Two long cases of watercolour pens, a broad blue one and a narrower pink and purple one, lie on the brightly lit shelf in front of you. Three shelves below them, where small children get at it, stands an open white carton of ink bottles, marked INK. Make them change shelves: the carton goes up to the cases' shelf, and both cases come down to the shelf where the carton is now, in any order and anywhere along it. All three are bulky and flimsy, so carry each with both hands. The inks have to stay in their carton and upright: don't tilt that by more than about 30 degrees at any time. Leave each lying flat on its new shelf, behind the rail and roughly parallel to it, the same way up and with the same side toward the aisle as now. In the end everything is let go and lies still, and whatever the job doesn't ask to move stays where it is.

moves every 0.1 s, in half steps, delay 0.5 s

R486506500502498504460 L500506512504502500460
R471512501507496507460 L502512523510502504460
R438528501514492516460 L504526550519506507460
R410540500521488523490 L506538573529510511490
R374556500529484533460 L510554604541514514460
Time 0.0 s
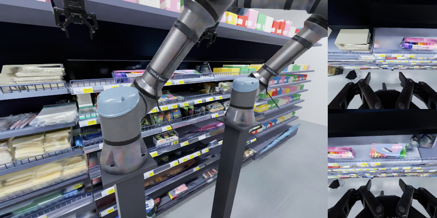C519 R567475514475588540586502550087 L406475419476588541585499552087

R346568499536480540460 L511566623549516517460
R329576497540476545460 L515574640555518518460
R318582495544476547460 L517578648559520519460
R313584495544474550460 L519582652561522520460
R312586494544474550475 L521584653563522521468
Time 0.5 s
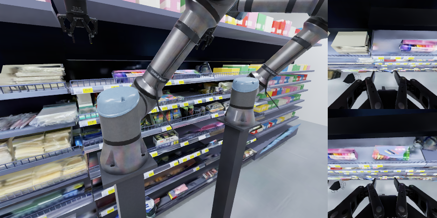C519 R560478514469584543585504553053 L406478424475584548586497550056

R313586492544474550488 L523584654563522521483
R316586492544474550492 L525584654563522521492
R327580492542476546500 L526578642559520519494
R339576492540478545500 L526576638556520517500
R365566492533480538500 L526566616548518514500
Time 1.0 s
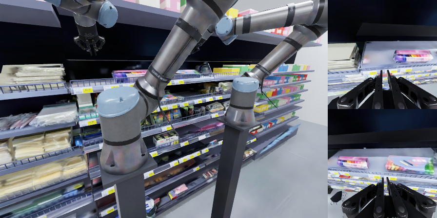C519 R534489515446564554576510564009 L407489445473565571591493541013

R391556492528484530500 L526556597542514512500
R426540493519488522500 L523542569530512509500
R456526495513494513500 L518528542520508506500
R478514498507496507500 L512518522510504504500
R489506498 L507510512
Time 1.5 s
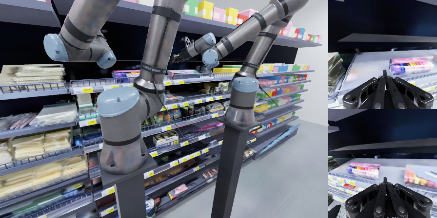C519 R508500515427538557565512575000 L408499465475540588595492530000

R496502500 L504504505
L502502504
hold
hold
hold
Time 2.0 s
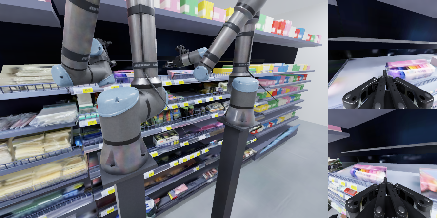C519 R497506514421524556559511580000 L410505475478526594597493524000

hold
R490508512 L493508515
R482516524 L486516526
R465530547 L475530550
R455540566 L465542570
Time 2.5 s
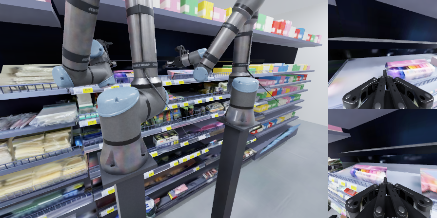C519 R497506514420524556559511580000 L411506476478525594597493524000

R445550579 L457550586
R441556588 L453556596
R442556584 L458556592
R444554576 L466554587
R450544556 L480544573
R455534538 L493534560
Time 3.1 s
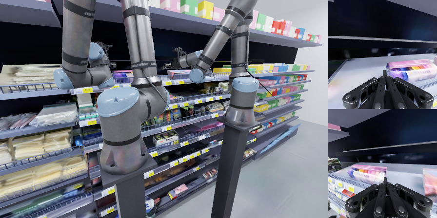C519 R493509518420524555559511580000 L408509481478525594597493524000

R462522519 L505522544
R466512505 L516512531
R477506499 L514506519
R483502496 L512502510
R490502496 L507502504
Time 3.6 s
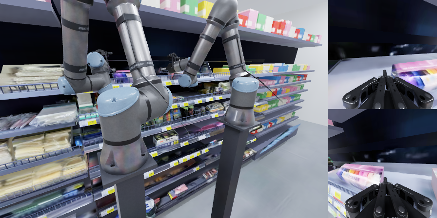C519 R485517530420524555559511580000 L402516494478525594597493524000

R493500496 L508502503
R494500494 L508500503
R494500494 L508500503
R494500494 L508500503
R494500494 L508500503
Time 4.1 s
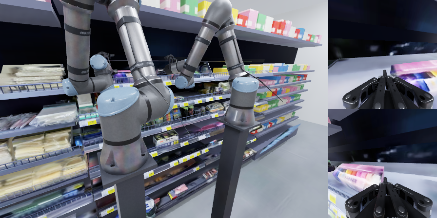C519 R481519531420523556559511580000 L403518498478525594597493524000

R494496494 L508496503
R494492494 L511492502
R498480489 L514480497
R501466484 L517466492
R504448479 L519448489
R506434475 L520434484
R503428476 L519426486
R501426479 L517424487
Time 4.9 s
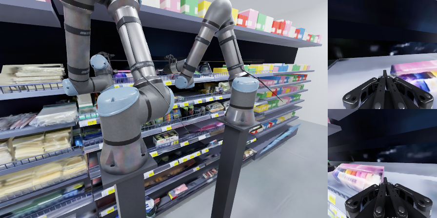C519 R480519531421524556560511580000 L403518499477525594597493525000

R501436484 L515434491
R499446487 L513442494
R496460491 L511458498
R495474492 L510472499
R494484494 L509482501
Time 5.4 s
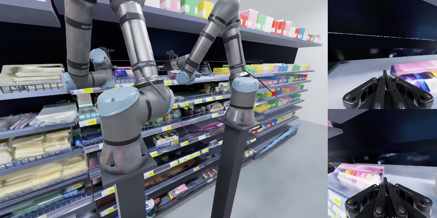C519 R481512530421524556560511579000 L404512497477526594596493525000

R494490494 L509490501
R494494494 L509492501
R494494494 L509494501
R494496494 L509494501
R494496494 L509496501
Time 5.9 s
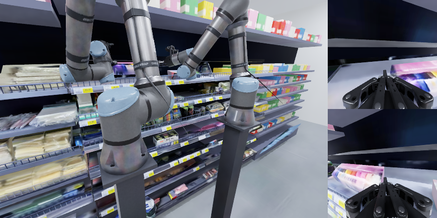C519 R482504529421524556560510579000 L405504496477526594596493525000

R495494482 L509494489
R495494471 L510494478
R495494459497498501500 L510492466
R495494452 L511492460498504499500
R496494447 L510492454
R494494449 L512492455
R496496447494498498500 L510494454497502498500
R494496449492498497500 L510496454493502496500
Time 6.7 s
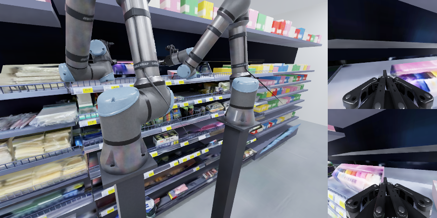C519 R482503528421524556560511579000 L405503495477526594596493525000

R496498447489498495500 L511496453492502495500
R496498447489496495500 L511496453490502494500
R496498447487496494500 L512496451489502495500
R496498447487496494500 L512496451489502495500
R496500447487496494500 L512498451489502495500
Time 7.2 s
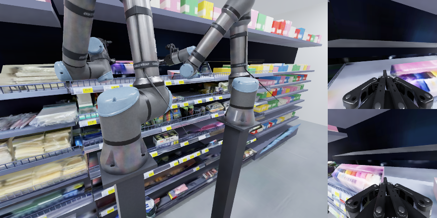C519 R482502521421524556560512579000 L405502488477527594596493525000

R496500447487496494500 L512498451489502495500
R496500457490498496500 L512498463492502495500
R496498457490498496500 L511496464492502495500
R496496457490498496500 L512494463492502495500
R496494455489496495500 L511494460492502495500
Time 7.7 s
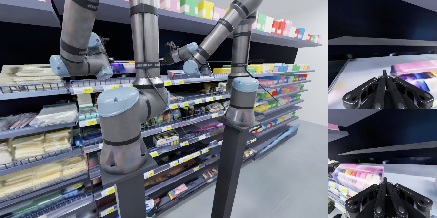C519 R482502514421530554560515579000 L405502481478533592596492526000

R498494451489496495500 L512492455492502495500
R496494450487496494500 L510492454490500494500
R497494448487496494500 L511492453490500494500
R497494448487496494500 L510492452490500494500
R497494456489496495500 L510494459492502495500
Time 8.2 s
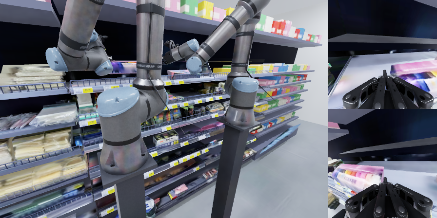C519 R482502509422534552560517578000 L405502475478538590596491527000

R496498455492498497500 L510496459493502496500
R497502453494498498500 L507500459
R496504450 L506502457
R494506449496498500500 L507504455497502498500
R495504459 L507504467
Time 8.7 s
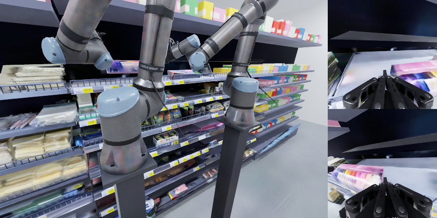C519 R482501502422540549559520578000 L405501467478544587595490529000

R494508461 L504508467
R492512460 L504512467
R490518456 L501516465
R490520453 L500518462
R489524455 L499524464
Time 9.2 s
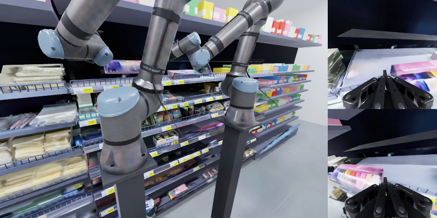C519 R481501496423542547559522577000 L405501460479547586595489529000

R486528458 L497528467
R484532461 L496532469
R483534463 L495534471
R486530470 L496528476
R487532473 L495530482
